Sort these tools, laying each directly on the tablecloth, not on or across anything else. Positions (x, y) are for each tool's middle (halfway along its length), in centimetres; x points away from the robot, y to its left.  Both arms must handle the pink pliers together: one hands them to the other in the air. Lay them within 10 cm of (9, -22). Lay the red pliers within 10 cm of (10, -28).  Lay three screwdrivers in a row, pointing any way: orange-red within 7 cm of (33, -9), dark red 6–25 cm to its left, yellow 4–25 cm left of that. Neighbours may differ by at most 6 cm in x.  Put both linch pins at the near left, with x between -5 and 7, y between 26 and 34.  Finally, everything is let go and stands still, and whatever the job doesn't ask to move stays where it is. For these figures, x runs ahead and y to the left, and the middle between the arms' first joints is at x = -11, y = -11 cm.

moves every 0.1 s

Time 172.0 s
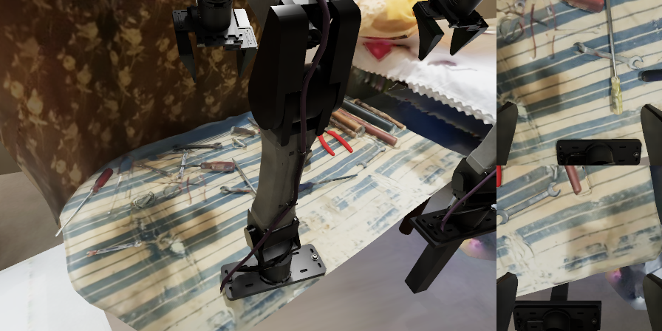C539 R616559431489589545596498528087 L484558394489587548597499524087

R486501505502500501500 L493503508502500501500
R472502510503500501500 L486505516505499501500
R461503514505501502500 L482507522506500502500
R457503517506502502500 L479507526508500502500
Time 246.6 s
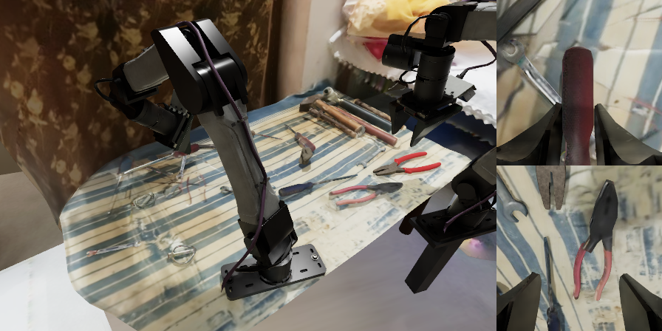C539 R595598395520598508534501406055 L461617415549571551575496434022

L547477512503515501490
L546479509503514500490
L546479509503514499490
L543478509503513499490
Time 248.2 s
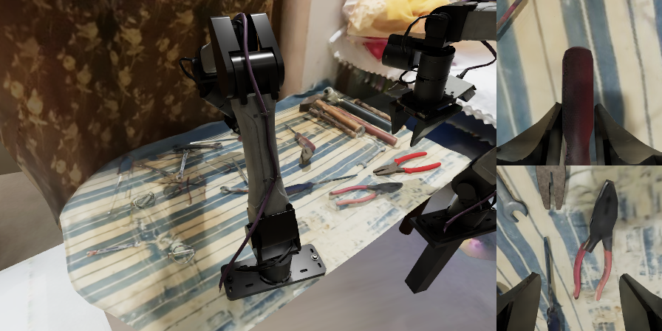C539 R595598395520598508534501406055 L506616428569568524537495407022

L546485517506512491490
L544489516506511490490
L539490519507510491490
L533493519507509491490
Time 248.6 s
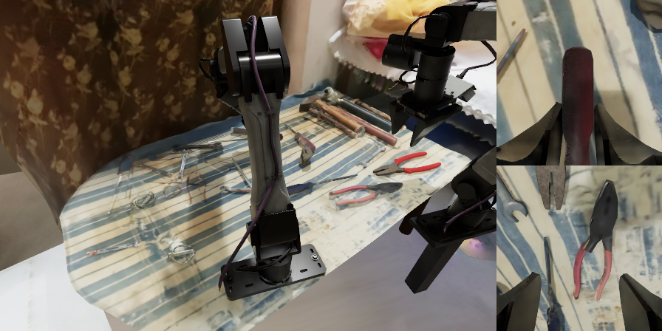C539 R595598395520598508534501406055 L518618430575564516526494404022

L531496519508509491490
L523500516508508492490
L516504513508506493490
L510498512508504494490
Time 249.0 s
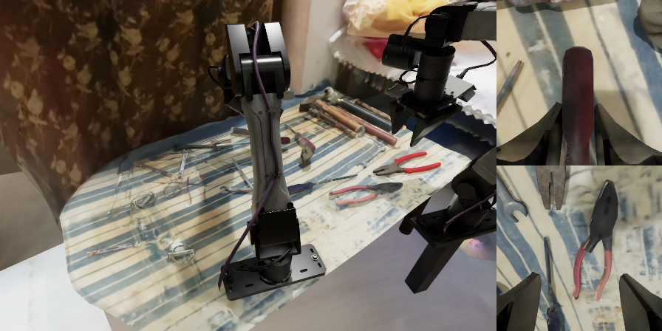C539 R595598395520598508534501406055 L523622432578562513521494402022

L509499510508503494490
L509501507506503494490
L509502504505503494490
L508503503504503495490
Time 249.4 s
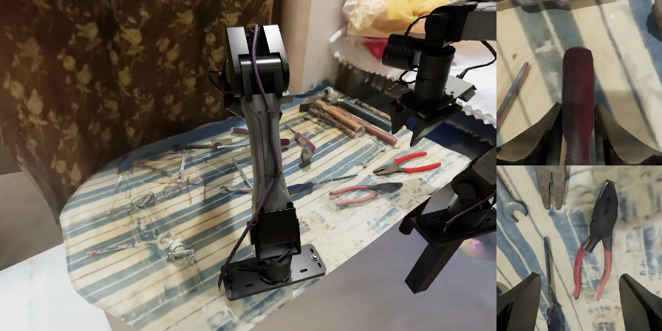C539 R595598395520598508534501406055 L523625434578561514520497402022

L508501503504502495490
L508501504504502495490
L508499503503502495490
L508500503503502495490
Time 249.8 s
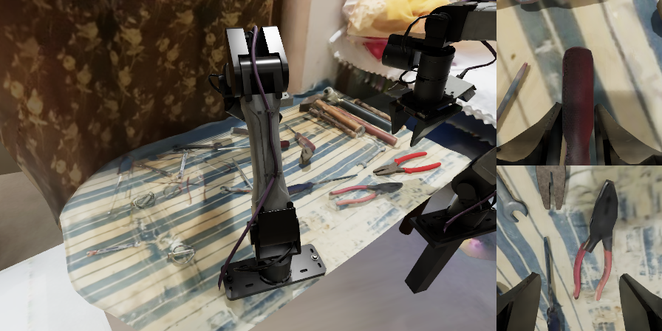C539 R595598395520598508534501406055 L524627434579560515520498402022

L508503502502502495490
L507504501502502496490
L506504501501502496490
L505503500501502497490
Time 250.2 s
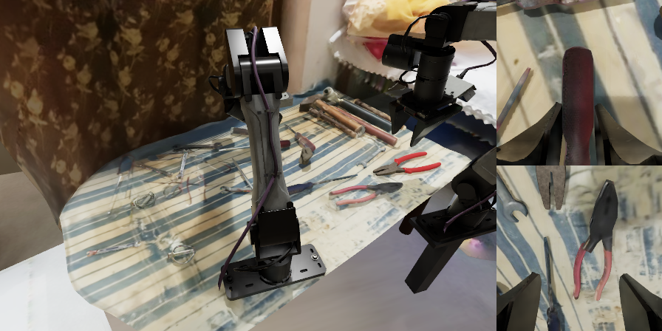C539 R595598395520598508534501406055 L524627435580558516520499402022

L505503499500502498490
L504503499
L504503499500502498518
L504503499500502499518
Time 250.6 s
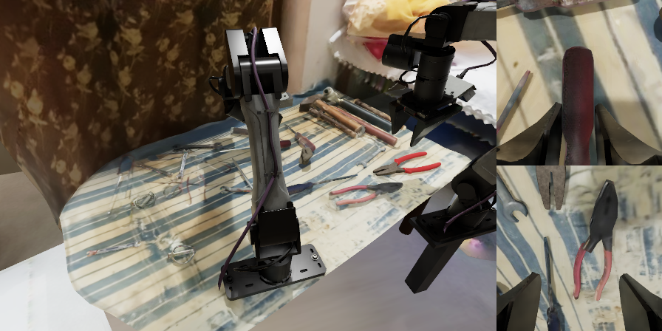C539 R595598395520598508534501406055 L525628435581557515519499402030

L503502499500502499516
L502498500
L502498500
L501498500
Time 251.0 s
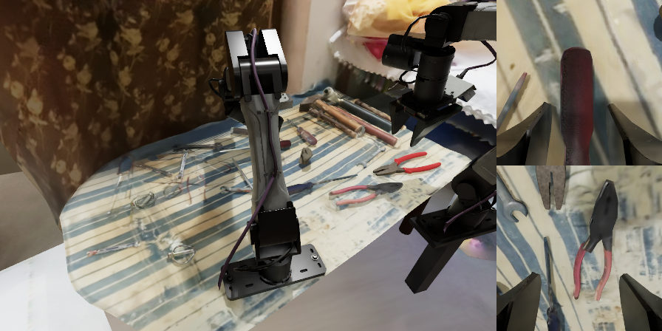C539 R595598395520598508534501406055 L525628435581557515518500402038

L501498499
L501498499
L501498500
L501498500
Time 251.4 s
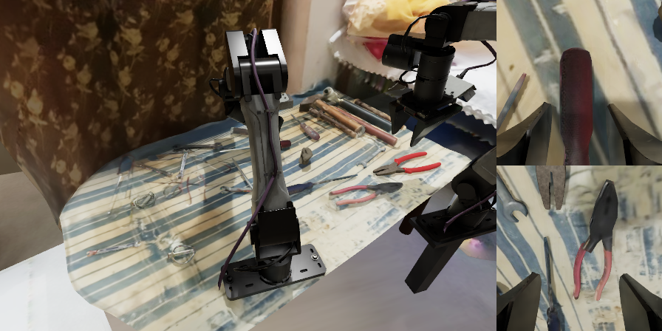C539 R595598395520598508534501406055 L525628434581556514518500402038

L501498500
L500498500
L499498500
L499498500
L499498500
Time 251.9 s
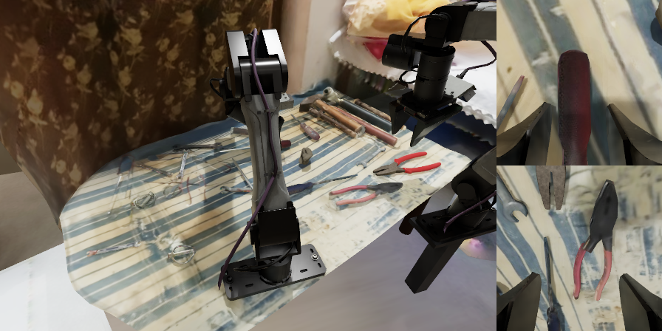C539 R595598395520598508534501406055 L526628434581556514517499402038

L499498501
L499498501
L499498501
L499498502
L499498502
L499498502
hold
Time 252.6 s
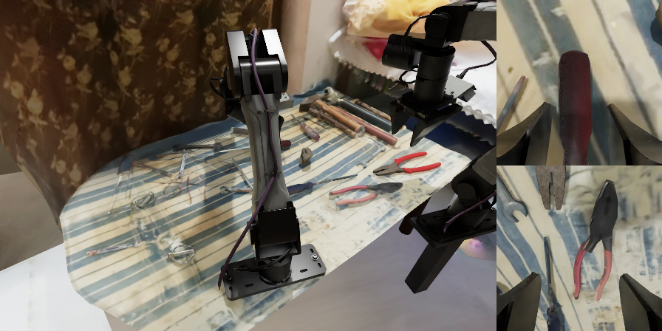C539 R595598395520598508534501406055 L526628434581556514517499402038

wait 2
L500485500
L500471500
L499465496495495503500
L498463490490491506500
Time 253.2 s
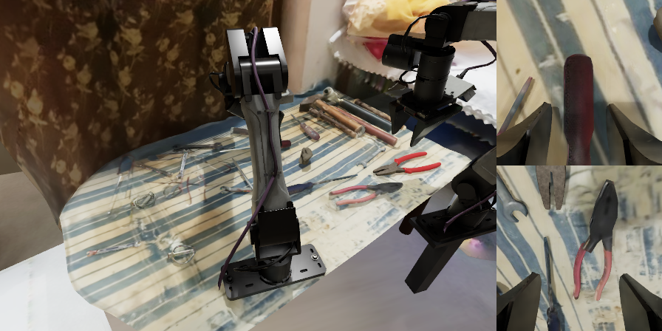C539 R595598395520598508534501406055 L525624435581557513519496402038

L496467482486487509500
L495470478484485511500
L494478473483483511500
L493486468481482511500
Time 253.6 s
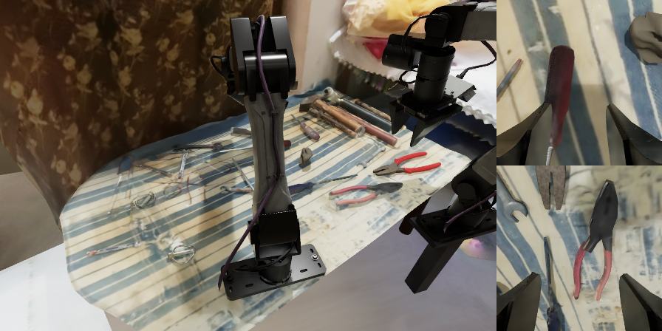C539 R595598395520598508534501406055 L524616430574566515533485407038

L492493464481480511500
L492496465481480512500
L492496466483479512500
L491495469485479512500
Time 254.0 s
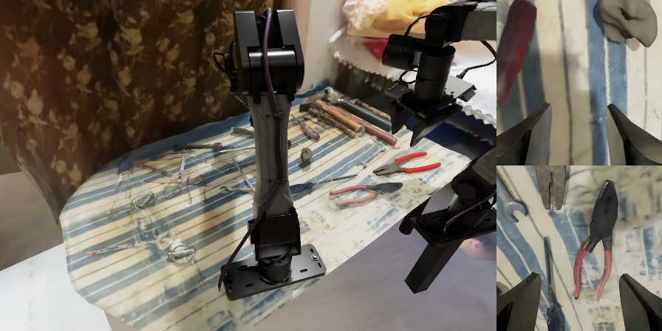C539 R595598395520598508534501406055 L522615420564575514551471419038

L491496470486478512500
L490497472488478513500
L490498472489477513505
L490499473490477513505
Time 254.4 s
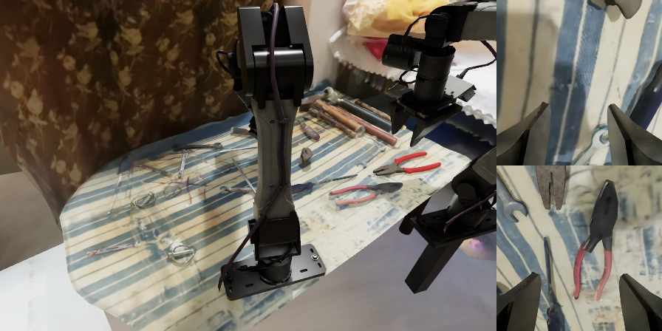C539 R595598395520598508534501406055 L521615410554583512568465436041

L489498475492476513506
L488499477493476514500
L488499477494476514500
L488499477495475514500
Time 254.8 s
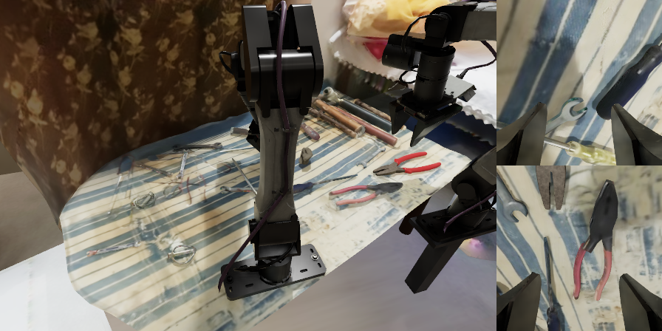C539 R595598395520598508534501406055 L519615401542590512584467456045

L488500477496474514500
L488500477497474514500
L487500478498474514506
L487501479498474514506
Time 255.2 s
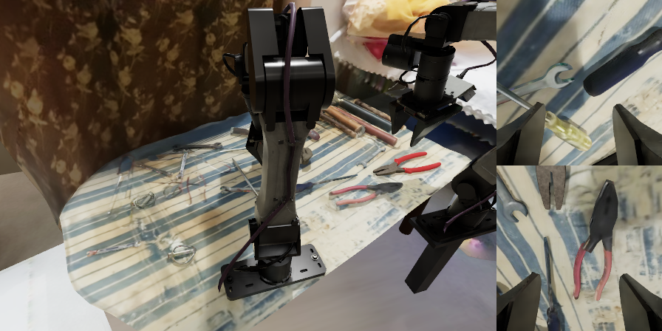C539 R595598395520598508534501406055 L517614393529595513594474479049

L487501479499473514506
L487501478500473514500
L486501476500473514500
L486501476501473514500
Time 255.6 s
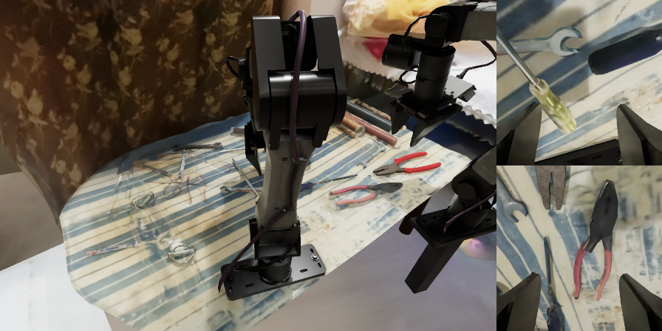C539 R595598395520598508534501406055 L514614385516598515599484503053

L486502476501473514500
L486503474501473514500
L486504474501474513500
L487504475501477512500
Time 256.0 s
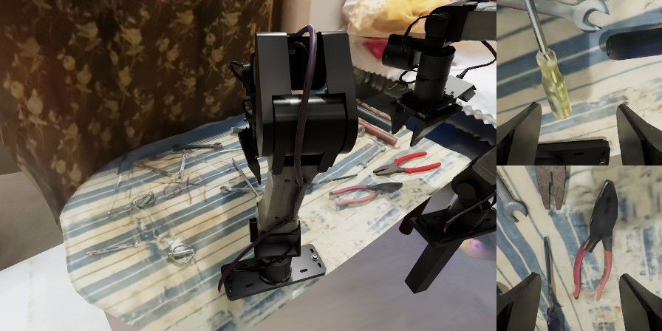C539 R595598395520598508534501406055 L513614378504598517596492526053

L488504481501482510500
L489504483501488508500
L490505485501493506500
L490505485501496506500
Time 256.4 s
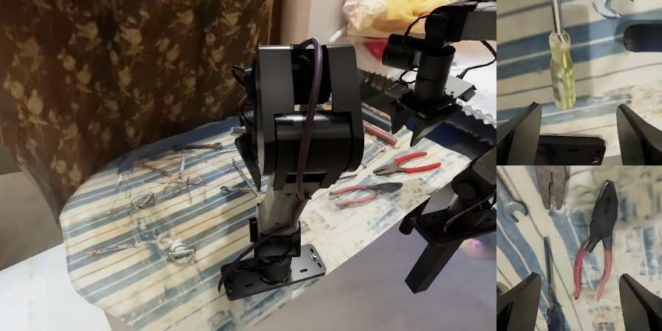C539 R595598395520598508534501406055 L512614374498599517594495535053

L491504487501497505500
L491507490501497505500
L492510493501497505500
L491512494501498505500
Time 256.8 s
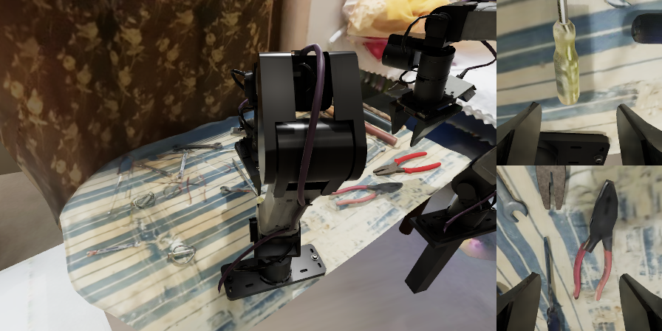C539 R595598395520598508534501406055 L512616371498599515593496535053

L491511497502498505500
L491508500504498505500
L491505503504498505500
L491504504505498505500
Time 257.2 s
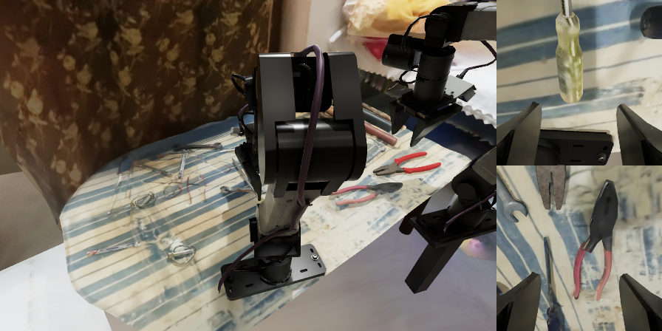C539 R595598395520598508534501406055 L512617370498599513593497536053

L491503504505498505500
L491503504505498505500
L492502504504498504500
L494501504503498503500
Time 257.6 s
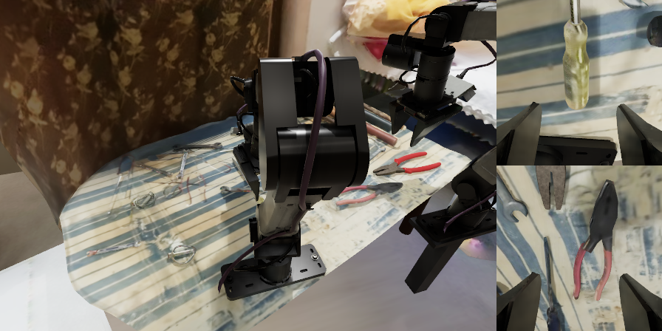C539 R595598395520598508534501406055 L510618370495599516593499537053

L497501503
hold
hold
hold
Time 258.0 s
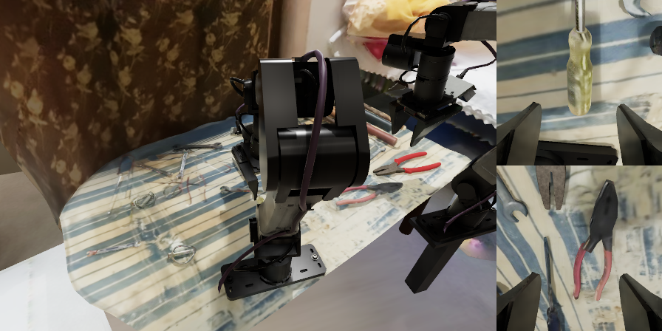C539 R595598395520598508534501406055 L509618371493598517593500538053

hold
hold
L500510499500501500500
L500518498
L500518499500502500500
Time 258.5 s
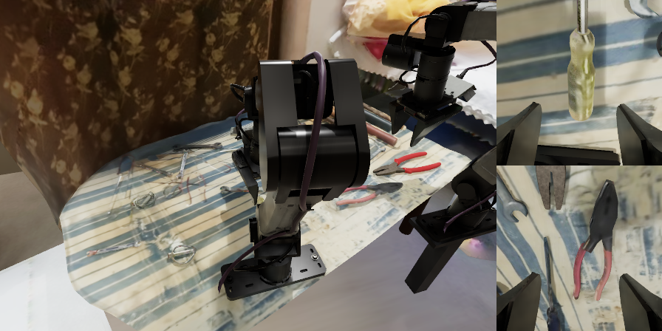C539 R595598395520598508534501406055 L509622369493599516593500538053

L500515503
L499513506
L499514504
L499513502
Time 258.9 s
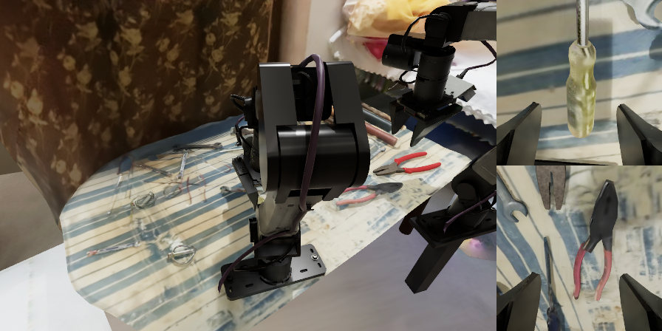C539 R595598395520598508534501406055 L509626370493598518593499538053

L499511503
L499511502
L499511502
L499512501
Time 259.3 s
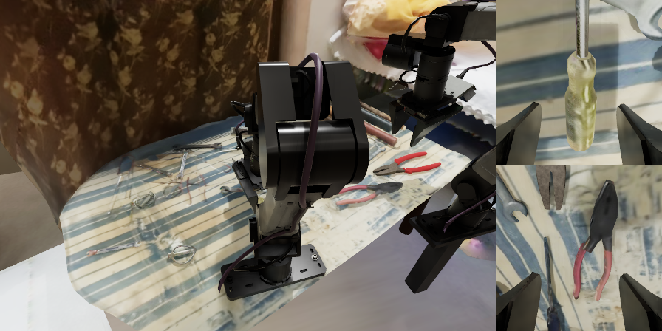C539 R595598395520598508534501406055 L509628370493598518593499538053

L499510501
L499507501
L499504501
L499503500
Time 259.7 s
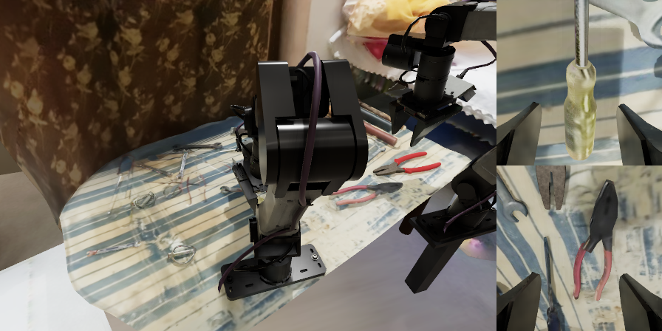C539 R595598395520598508534501406055 L509630370493598519593499538053

L500503499498502500500
L500502499498502500500
hold
L500500500499502499460
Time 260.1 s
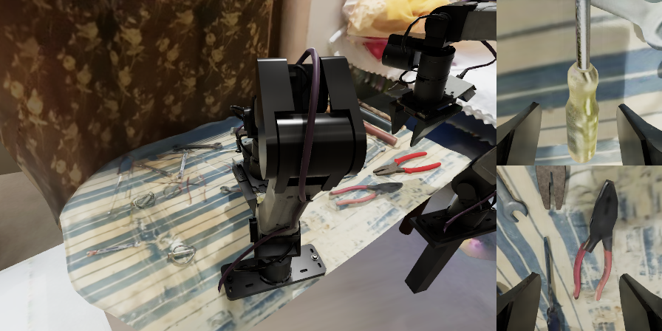C539 R595598395520598508534501406055 L509631370493598517593500537046

L500500500500501499460
L501499500500501499462
L502499501500500499479
L502499501500500499479
